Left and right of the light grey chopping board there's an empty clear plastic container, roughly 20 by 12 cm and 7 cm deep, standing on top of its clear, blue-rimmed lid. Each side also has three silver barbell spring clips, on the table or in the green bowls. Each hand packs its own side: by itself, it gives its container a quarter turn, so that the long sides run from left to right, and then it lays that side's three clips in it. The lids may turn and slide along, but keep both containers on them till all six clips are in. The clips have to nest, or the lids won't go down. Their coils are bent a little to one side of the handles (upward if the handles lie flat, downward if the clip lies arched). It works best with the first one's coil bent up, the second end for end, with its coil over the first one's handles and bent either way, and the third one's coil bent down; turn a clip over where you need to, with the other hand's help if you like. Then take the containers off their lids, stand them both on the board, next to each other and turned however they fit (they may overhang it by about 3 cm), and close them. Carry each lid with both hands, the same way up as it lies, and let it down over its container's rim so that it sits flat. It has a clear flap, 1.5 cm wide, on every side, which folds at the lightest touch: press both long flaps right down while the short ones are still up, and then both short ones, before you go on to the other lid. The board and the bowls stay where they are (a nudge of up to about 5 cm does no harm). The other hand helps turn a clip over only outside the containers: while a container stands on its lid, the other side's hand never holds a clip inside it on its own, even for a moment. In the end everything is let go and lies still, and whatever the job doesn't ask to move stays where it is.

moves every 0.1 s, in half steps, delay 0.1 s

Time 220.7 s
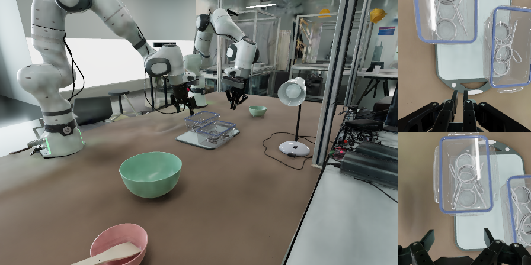C521 R483589543516597521581499441088e383457499 L548584567483598511419480556013e521468663

R529538520510498497500 L521494500
R526522525510498497500 L512494495
R527508519507500496500 L508494494
R528500515506500495500 L506494495
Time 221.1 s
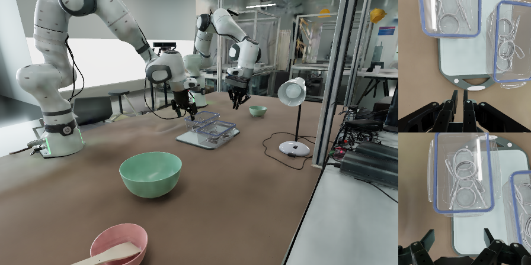C521 R483594544516596522581500442088e387459498 L550584567483598511419480556013e522468663

R529498513506500495500 L506496495
R527498511506500495500 L506496495
R523502509505500496500 L508496494
R516504507 L505500493
